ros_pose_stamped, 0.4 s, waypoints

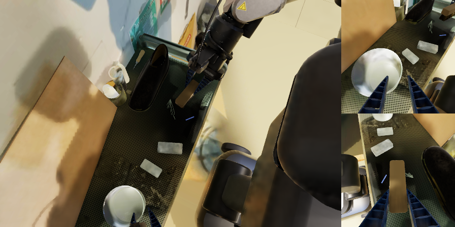R 283 -219 103, 17 63 -76, 97 -26 0, 31. L 264 190 119, 53 -60 -60, -75 -67 1, 37. Camera 225 88 777, 12 -28 -95, -92 -40 0
right_pose: {position: {x: 0.2832, y: -0.2188, z: 0.1033}, orientation: {x: -0.743, y: -0.572, z: -0.276, w: 0.211}}
right_gripper: {position: 0.0311}
left_pose: {position: {x: 0.2642, y: 0.1895, z: 0.1186}, orientation: {x: 0.818, y: -0.364, z: 0.405, w: 0.185}}
left_gripper: {position: 0.0372}

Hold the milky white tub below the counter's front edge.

right_pose: {position: {x: 0.2832, y: -0.2186, z: 0.1035}, orientation: {x: -0.742, y: -0.572, z: -0.277, w: 0.212}}
right_gripper: {position: 0.0000}
left_pose: {position: {x: 0.2736, y: 0.1790, z: 0.1075}, orientation: {x: 0.818, y: -0.365, z: 0.404, w: 0.185}}
left_gripper: {position: 0.0323}
